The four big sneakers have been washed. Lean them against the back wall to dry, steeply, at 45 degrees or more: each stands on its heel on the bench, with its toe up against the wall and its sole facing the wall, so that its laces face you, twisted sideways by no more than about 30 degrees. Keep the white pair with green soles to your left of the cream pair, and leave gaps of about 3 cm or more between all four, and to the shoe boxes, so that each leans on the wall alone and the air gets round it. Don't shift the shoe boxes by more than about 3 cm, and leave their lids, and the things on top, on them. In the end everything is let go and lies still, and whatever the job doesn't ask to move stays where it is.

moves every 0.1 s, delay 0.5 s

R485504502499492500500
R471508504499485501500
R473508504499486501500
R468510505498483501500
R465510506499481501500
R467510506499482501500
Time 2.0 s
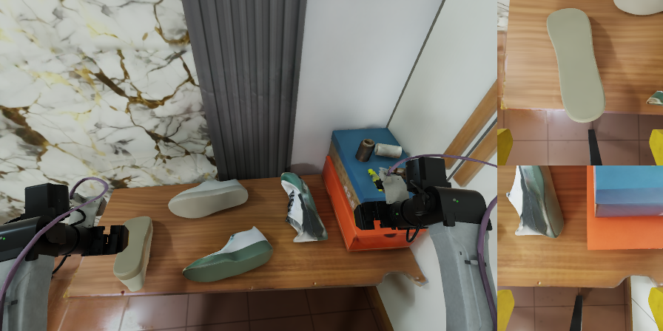C546 R582644341493588547600503509094 L405651328496587549600500509094

R464511506498480501500
R462511506499479501500
R465509505499481501500
R463511505499480502500
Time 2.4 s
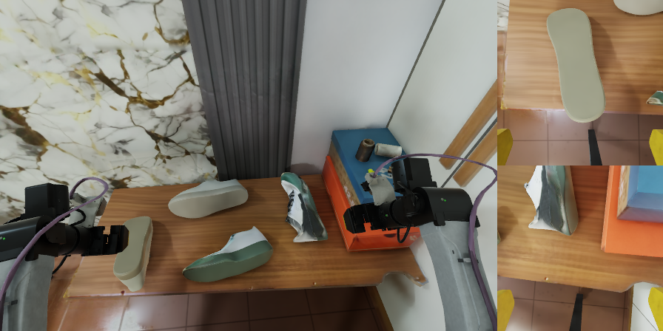C546 R574646342486589544597504522094 L405651328496587549600500509094

R461511505499479502500
R464511504499481501500
R462512503499479501500
R460512503499478502500
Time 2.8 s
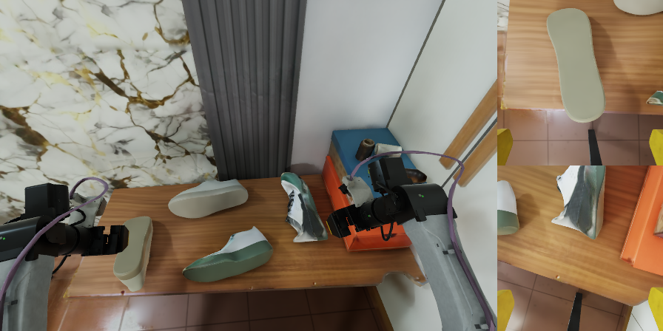C546 R563650343478590538591505541094 L405651328496587549600500509094

R464511502499480502500
R461512502499479502500
R459512502500478502500
R462510501500480502500
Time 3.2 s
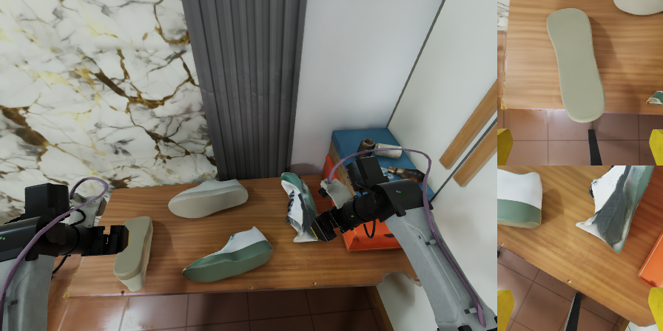C546 R552653343471590532582507557094 L405651328496587549600500509094

R460510501500479503500
R459509502500479503500
R462506501501480503500
R459506501501479503500
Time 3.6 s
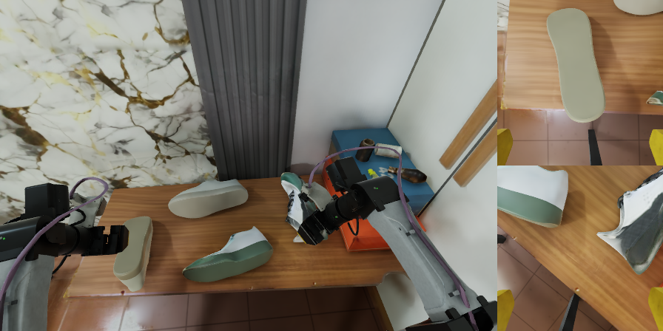C546 R541657344465591524569508572094 L405651328496587549600500509094

R457507500501478504500
R460506500501480504500
R458509499501479504500
R458510498501478504500
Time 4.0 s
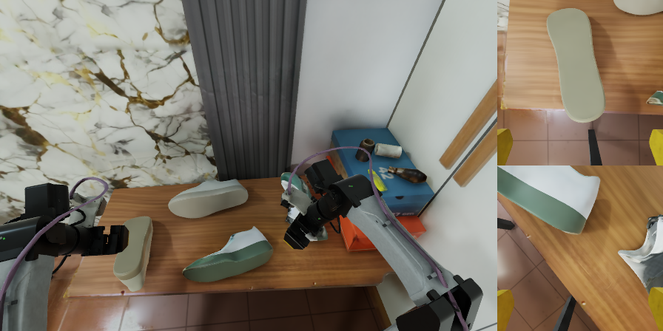C546 R530662344461591514554510583094 L405651328496587549600500509094

R460508498501479504500
R459510497501478504500
R458511496500478504500
R461510496500479504500
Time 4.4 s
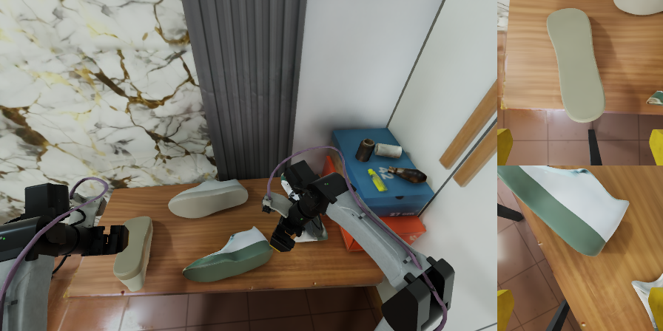C546 R518666344458590506537511592094 L405651328496587549600500509094

R459512494500478504500
R459514492500478504500
R462512492500479504500
R464513490499480504500
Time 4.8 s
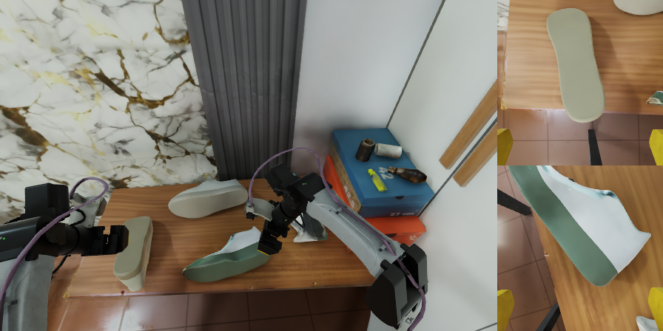C546 R507670343456590498518511598094 L405651328496587549600500509094

R468511491499482504500
R473510490499484503500
R477508489498486502500
R482507488497488502500
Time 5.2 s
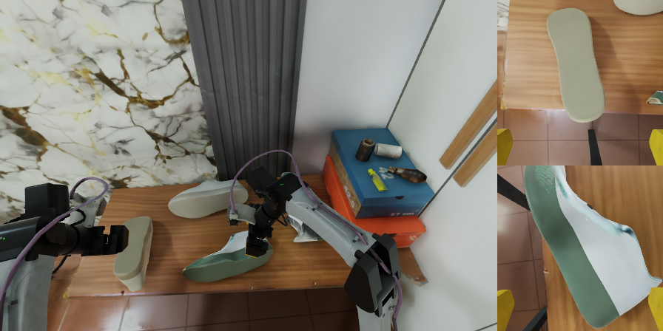C546 R495675343455589490499511599094 L405651328496587549600500509094

R485506489497490502500
R489507489497491501500
R489506489497492501500
R489506489497492501500
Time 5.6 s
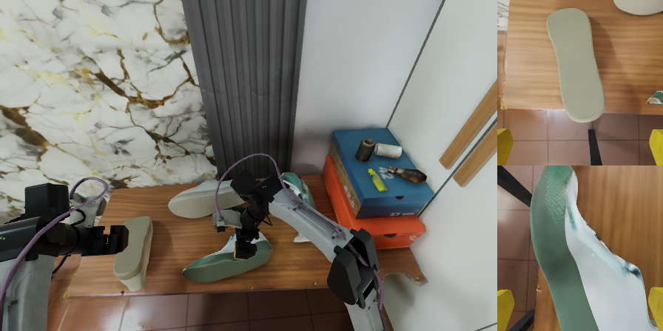C546 R485679342455588484483509598094 L405651328496587549600500509094

R489506489496492501500
R489506489496493501500
R492505490496494500500
R495504490496495500500
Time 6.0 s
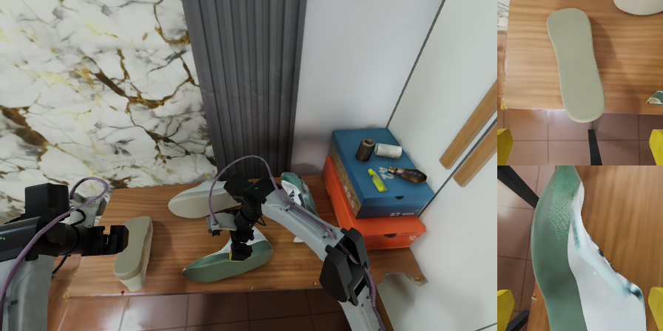C546 R481681341455587482475508597094 L405651328496587549600500509094

R497502490496496500500
R498502490496497500500
R498502491496497500500
R498503491496497500500
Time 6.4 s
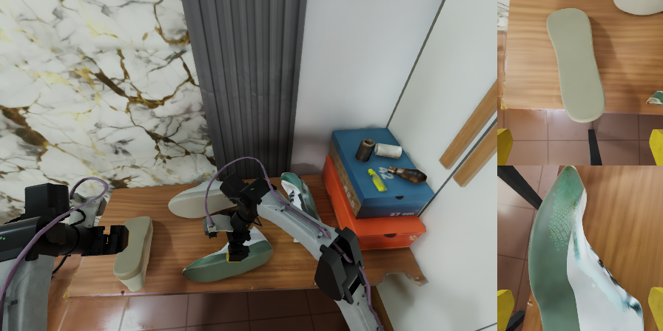C546 R479682341455587480471507595094 L405651328496587549600500509094

R498502492497498500500
R498502494
R499501496
hold
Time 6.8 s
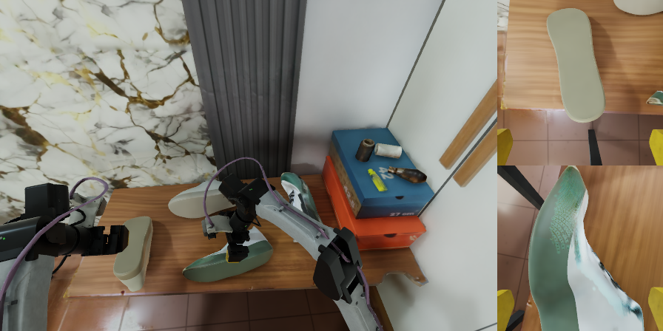C546 R478682341455587479470507595094 L405651328496587549600500509094

hold
hold
hold
hold
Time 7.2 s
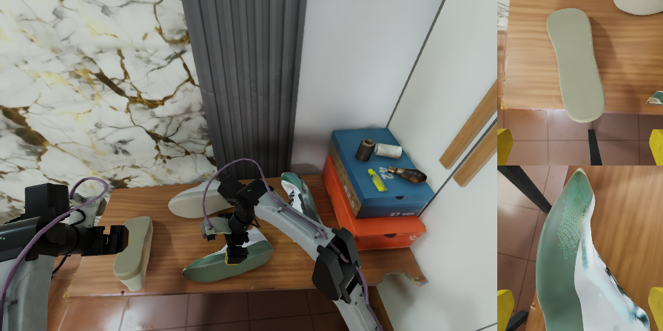C546 R478683339455586476468509594094 L405651328496587549600500509094

hold
hold
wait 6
R494512497499500499500
R487525494
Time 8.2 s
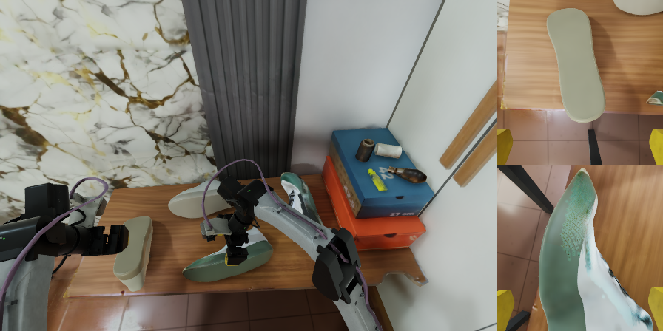C546 R478683338455586476467509594094 L405651328496587549600500509094

R485526493499499498500
R482529494
R482525498
R485522500
R487519502503502501500
R488517502503502501500
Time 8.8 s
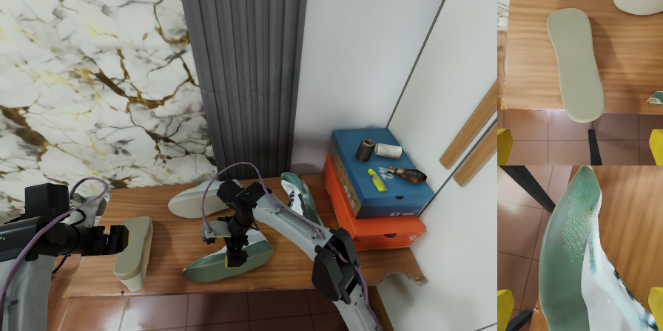C546 R477687336457586474467512594094 L405651328496587549600500509094

R489514502503501500500
R490509503503501500500
R491508503
R492508503
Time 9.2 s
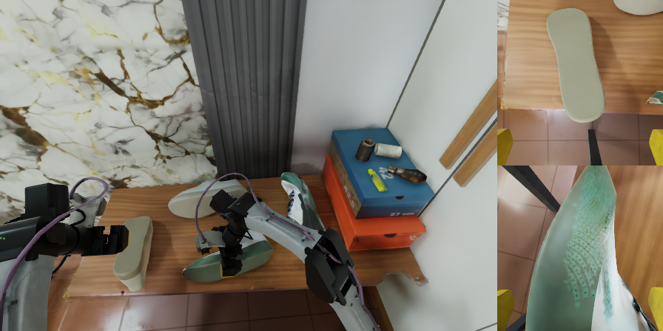C546 R473694333458586472466514593094 L405651328496587549600500509094

R493509503
R495505503502501501500
R497502504
R498500505502501501460
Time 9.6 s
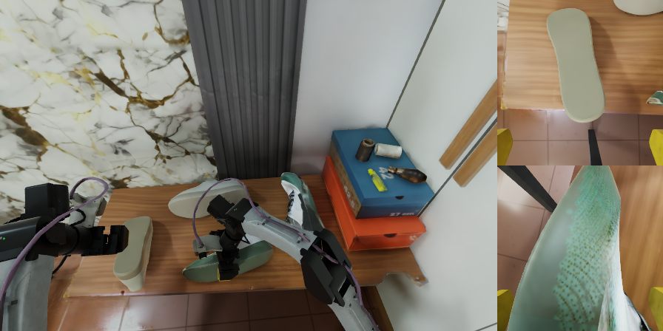C546 R471698332458587473466513593094 L405651328496587549600500509094

R498499505502501501460
R498499504502501501460
R501501500500500499460
R501501500500500499460
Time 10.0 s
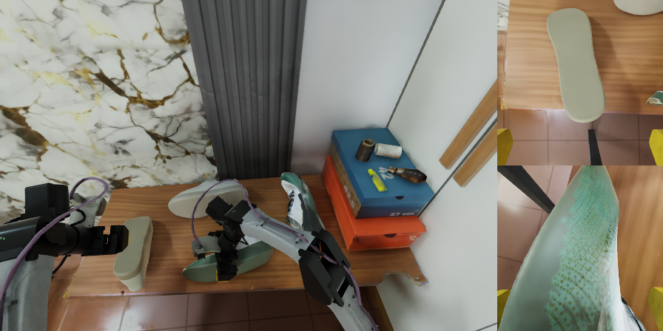C546 R470699332457586473466512593094 L405651328496587549600500509094

R501501500500500499460
hold
hold
hold
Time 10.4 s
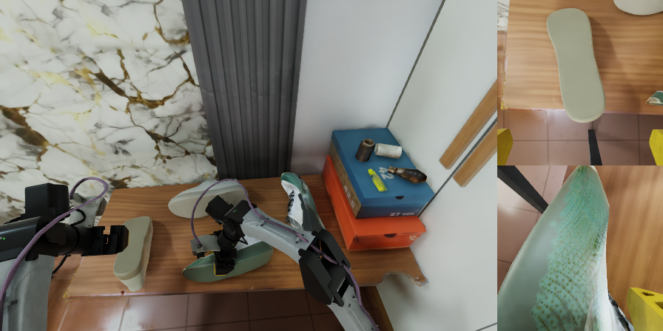C546 R469699334455586475466510594064 L405651328496587549600500509094

hold
R499486501501500501490 L507499504501506503464
R498470502503500503490 L513498509501512505464
R498469502503500503490 L512498509502512505480
R497456502508498507490 L514497511502515507500
R498446502512496510490 L514495513503517508500
R498443501513496511490 L514495512503516508500
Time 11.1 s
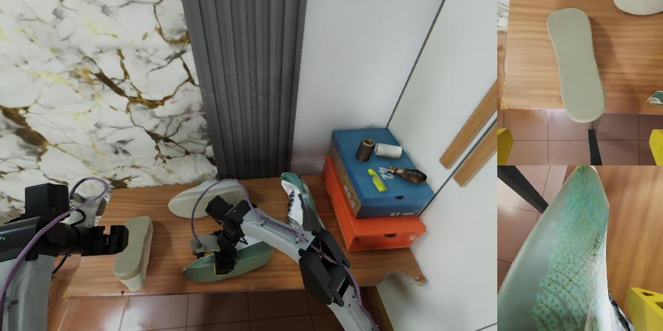C546 R469699334456586475466510594064 L405651328496587549600500509086

R499439500519493515490 L516494514504518509500
R499441500523491518490 L518493516505520510500
R499449500527488520490 L523492518506524511500
R494454504529487521490 L524492520506525512500
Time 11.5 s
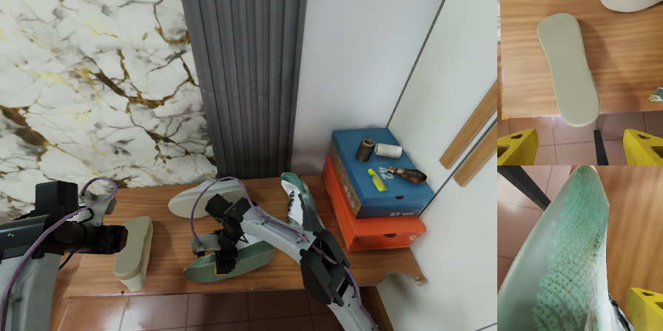C546 R470697333458587474467511594064 L410651331498587549600504496058

R489457509531486523490 L524492519506525512500
R485456512533486524490 L524492519507525512500
R483454513534486525490 L524492519507525512500
R481451514535486525490 L525492519507525512500
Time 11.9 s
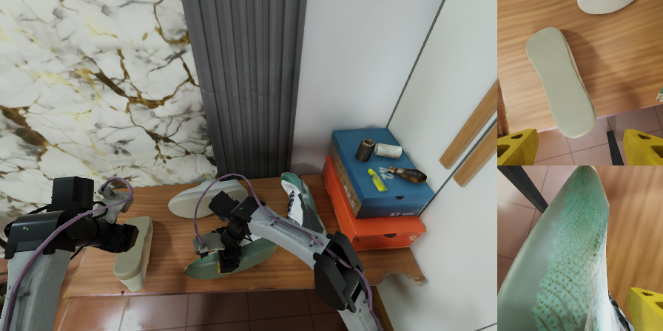C546 R473689332454586480461500592064 L416650334502586550597511477058

R479450515535486526490 L526492520507525512500
R479449515536486526490 L526493519507525512500
R479450515536486527490 L526494518507525512500
R479449514537486527490 L527494518507525512500
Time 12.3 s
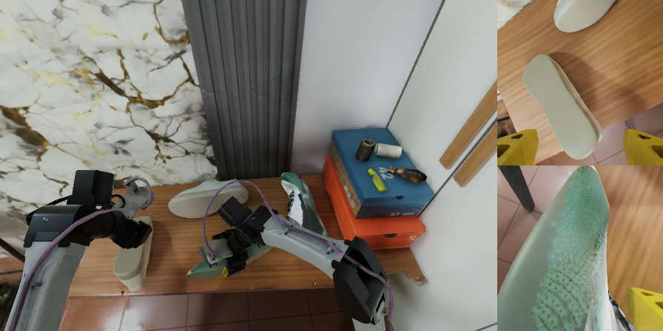C546 R475688330446583489452480585064 L425650340507585552586522454058

R477447515537486528490 L527494518508526512500
R476444515538485529490 L528494518508526512500
R475441514539485530490 L528495517508526512500
R476439513539485530490 L529494517508526512500
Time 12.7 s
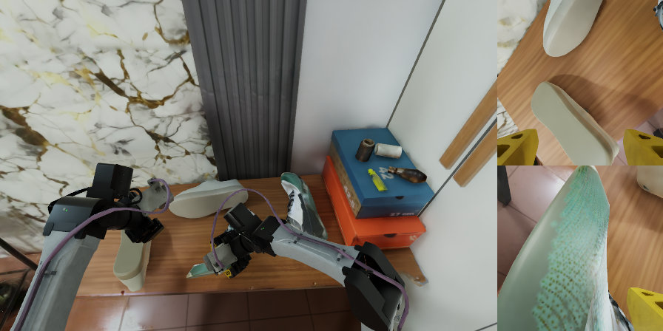C546 R475688331437577497446458573064 L434649346511584553569532434058

R477437513540485530490 L529495517508525512500
R477435513540486531490 L529496517508525512500
R478435512541486532490 L529497516508525512500
R479437511541486531490 L530497516508526512500
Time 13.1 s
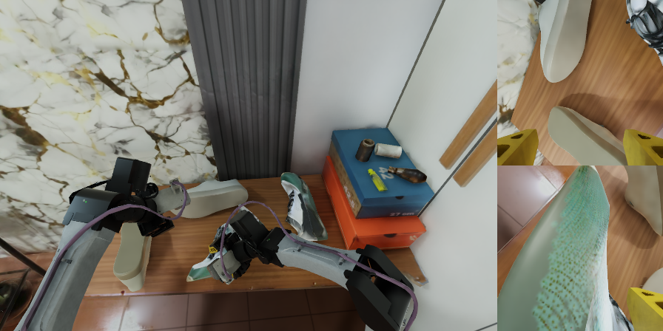C546 R473691331428569503444439557064 L443649351516583553546541421058

R481446508541486530490 L530497515508526512500
R484457507540486529490 L530498515509526511500
R487471505536487526490 L530499513508525511500
R490477504532488523490 L527500512508523510500
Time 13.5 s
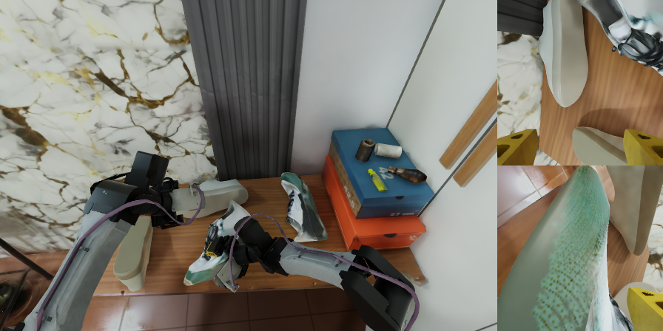C546 R470691331418557506448422536064 L452648355520583552519549415058

R490470504529490521490 L523498511507519508500
R490462504528491522490 L519499508506517507500
R490457505527493521490 L517498508505515506500
R492458505525494520490 L517499506504513505500
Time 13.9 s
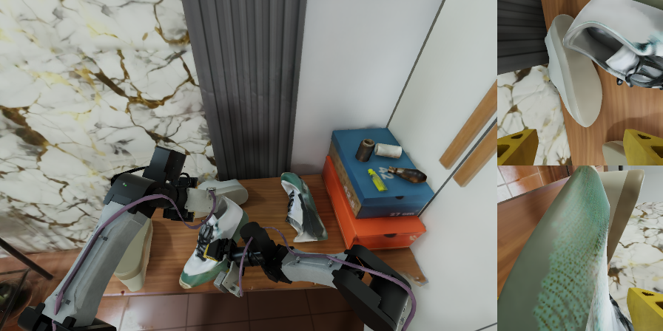C546 R468691331409542506459410511064 L462649360524583551491554416058

R493461505522495518490 L515500505503511504500
R494461506520496517490 L514501503502510503500
R495459506518497516490 L513501503502509503500
R495458506517497515490 L513501503502509503500
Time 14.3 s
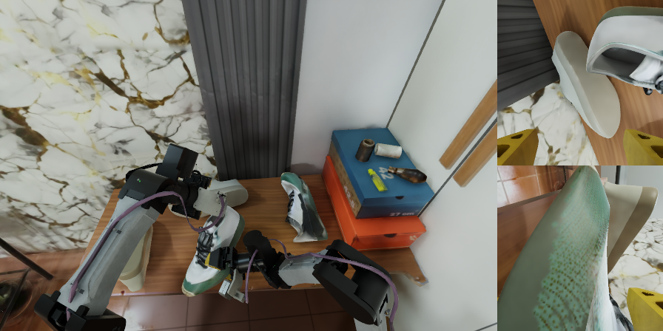C546 R467699329407536502464407499064 L468649363526582550472556422058

R495458507516498514490 L513501503502509503500
R495459507516498514490 L510502502501507502500
R495459507516498514490 L507501501501505501500
R495460507515499513490 L505501500500504500500
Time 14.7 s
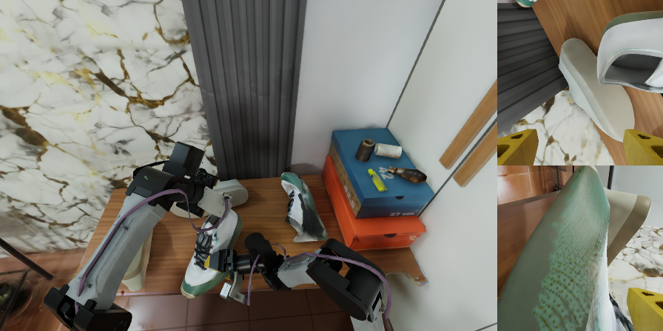C546 R467700329405532501468405492064 L472649365528582550461557428058

R495464506513499512490 L505500500
R495468504511499510490 L505500500
R496472503509500509490 L505500500
R497476503506500507490 L504501499
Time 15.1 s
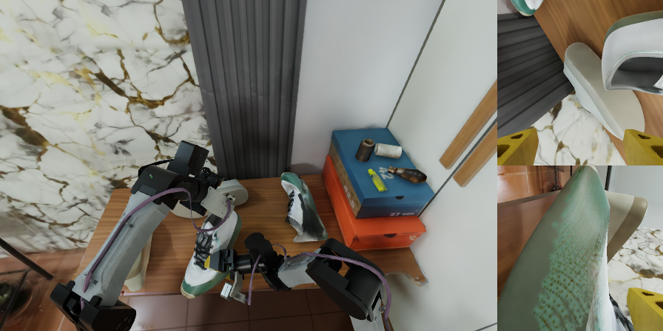C546 R467699329405530501470405490064 L474650366528582550455557431058

R498480503505501506490 L503501499
R498486502503501504490 L502501499
R499492502 L502501500
hold
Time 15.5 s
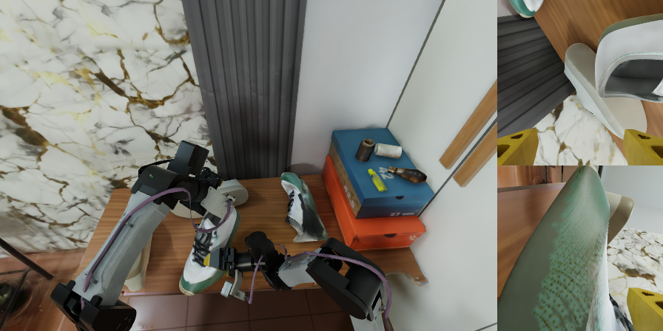C546 R466695330403524501476404483064 L475649366529582550454557432058

R499502501
R499502501
R499502501
R500502502
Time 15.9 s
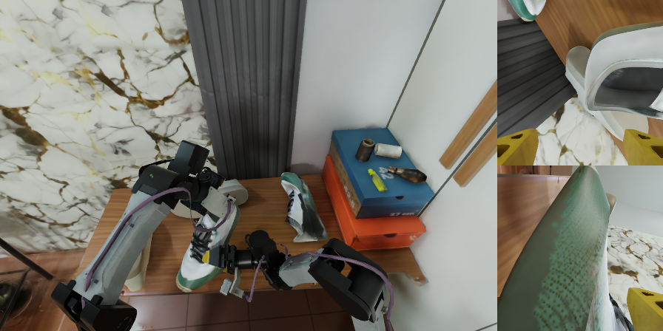C546 R466689330402518502482404477064 L475649366530582549453557433058

R500502501
R500503501
R500503500
R500503500
R500503500
R500503500
R500502500
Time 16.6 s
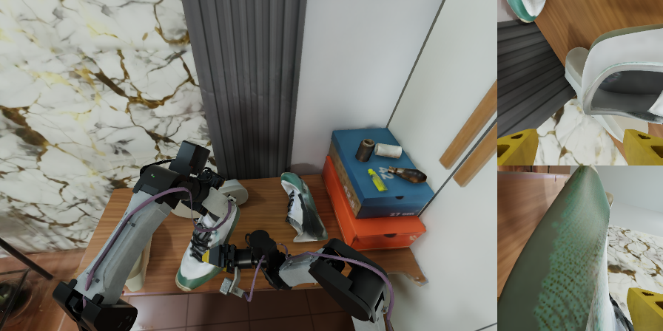C546 R465689331402517503483404477064 L476650366530582549453557433058

hold
hold
hold
hold
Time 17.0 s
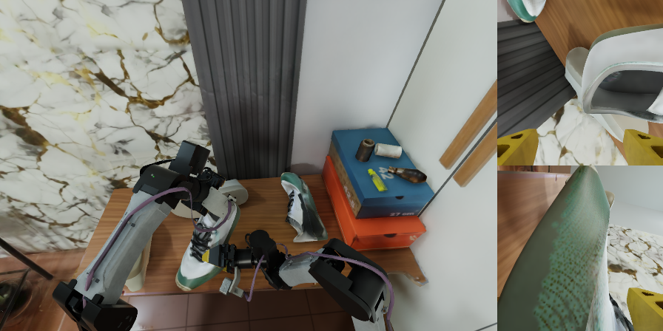C546 R465689331402518503482404478064 L476650366530582549453557433058

L502512507499501498500
L504524514498502496500
L504526513498502496500
L506529514497502497500
L506525516499502497500
L506524516499501497500
L504526514
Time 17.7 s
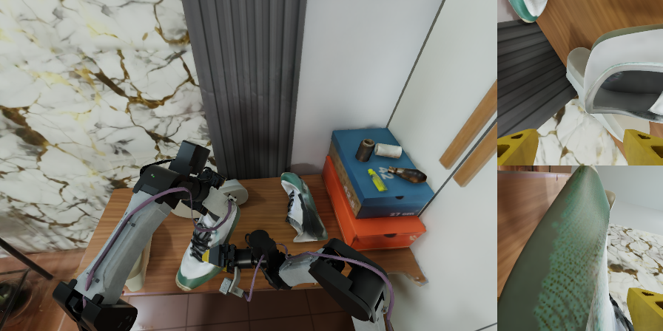C546 R465689331402518503482404478064 L477650366531582549453558433058

L503523512
L502520510
L502517508
L502516506
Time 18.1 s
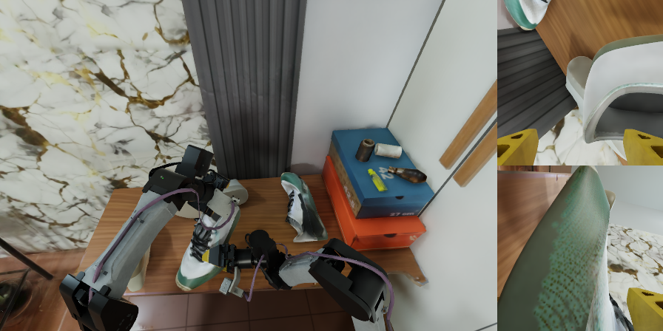C546 R465689331402518503482404478064 L480657369535581547454559433058

L503516504
L502516502
L499512501
L496509500
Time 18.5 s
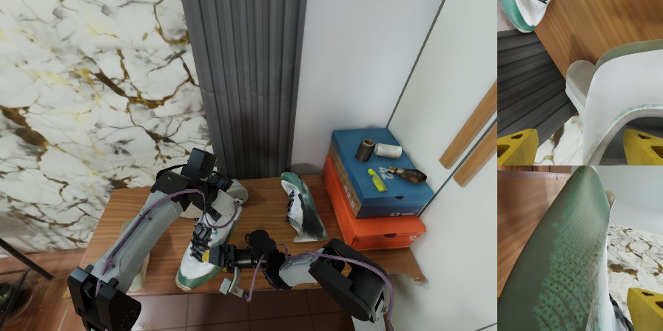C546 R465689331402518503482404478064 L481662373536581547454559434058

L496508500498499500460
L497507499498499500460
R500502498 L499506500498500500460
R499505493499497499490 L499503502500499499480
